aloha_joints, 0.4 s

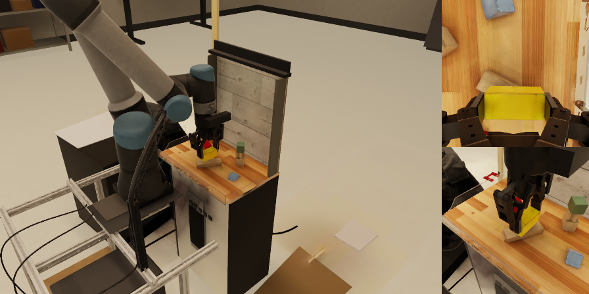R joints -208 -107 157 -143 -93 63, 263 -6 63, 0 -7 -100, -100 2 0, 57. Camera -397 -818 713, 57 64 -52, 75 -66 0
[-3.631, -1.862, 2.747, -2.490, -1.630, 1.099, 0.67]

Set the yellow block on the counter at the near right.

[-3.800, -1.840, 2.756, -2.477, -1.658, 1.535, 0.20]
